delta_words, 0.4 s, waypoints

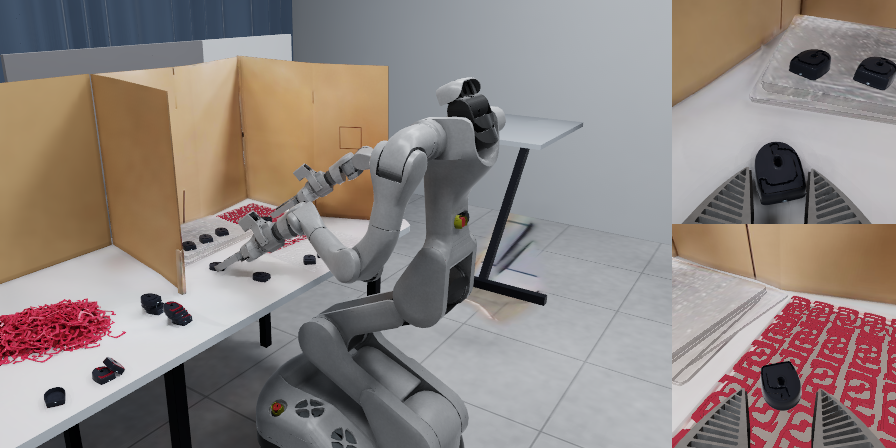R -220 760 2215, -80 57 17, 21 0 98, 55. L -356 801 1818, -76 57 30, 37 0 93, 44. Base. Camera 818, 0 34 94, 100 0 0

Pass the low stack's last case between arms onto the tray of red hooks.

R right 1 tipaway 0 open 1 L left 1 up 3 tipaway 0 close 12 B500500500
